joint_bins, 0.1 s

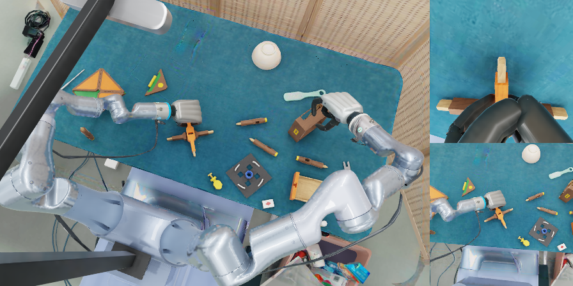R joints 54 -49 -11 -45 -132 67 87, 449 -347 291, -34 53 -78, 85 53 -1, 25, tips -21 91 116, -41 111 144, -39 76 93, -50 75 74, -64 75 60. L joints -54 -97 -22 -70 94 11 25, 394 47 24, -26 -7 -96, 51 -86 -8, 11, tips 9 97 114, 33 105 145, 30 72 85, 43 79 70, 57 75 56. Camera 7 -193 1224, 28 10 -95, 34 -94 0

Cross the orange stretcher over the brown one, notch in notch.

128 128 128 128 128 128 128 70 128 128 128 128 128 128 128 128 128 128 128 128 128 128 128 131 128 128 127 129 131 132 0 128 128 128 128 128 128 128 128 128 128 128 128 128 128 128
